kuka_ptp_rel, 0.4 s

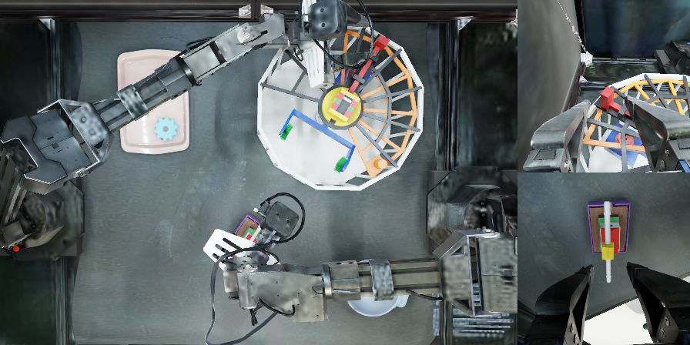R joints 5 24 -18 1 80 130, -61 19 153, -2 4 -100, -55 -83 -2, 36. L joints 34 42 -30 -78 27 84, 317 -185 215, 8 -96 -27, -100 -9 2, 40. Camera 113 0 897, -3 -1 -100, 0 -100 1

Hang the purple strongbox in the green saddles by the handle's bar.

R: PTP_REL {A1 -0.25, A2 1.98, A3 -0.01, A4 -0.10, A5 0.19, A6 -0.77}
L: PTP_REL {A1 0.00, A2 0.00, A3 -0.12, A4 0.04, A5 0.00, A6 0.00}
L: GRIP(40.3)
